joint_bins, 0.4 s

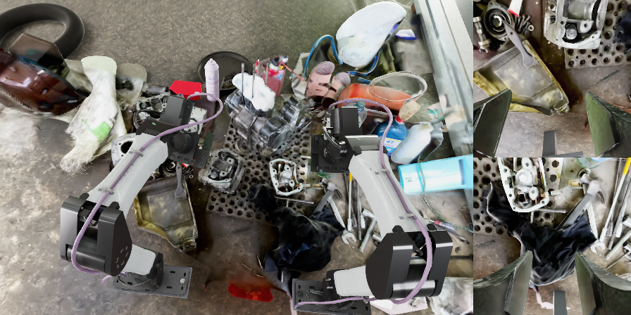R joints 9 84 70 -48 3 5, 327 -206 277, 48 2 -88, 6 -100 1, 49. L joints -11 82 67 -46 2 2, 317 187 272, 47 -12 -87, -22 -98 2, 87. Camera -118 21 1012, 52 3 -85, 10 -99 2

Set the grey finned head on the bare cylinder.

141 145 114 160 134 138 141 116 147 114 163 127 127 255
